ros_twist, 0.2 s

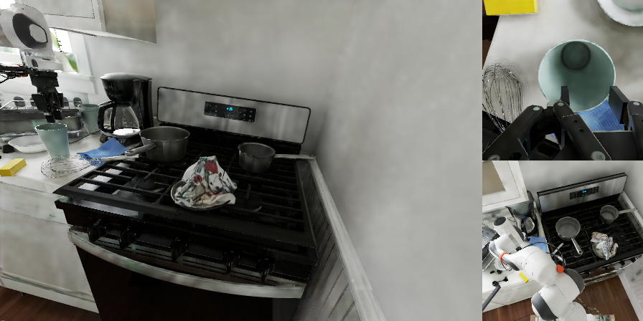R 481 358 156, -7 -7 -100, 74 67 -9, 46. Camera 132 -582 412, 83 36 -43, 45 -89 12

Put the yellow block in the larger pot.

twist: {linear: {x: -0.094, y: -0.119, z: 0.002}, angular: {x: 0.19, y: -0.01, z: 0.68}}
gripper: {position: 0.047}
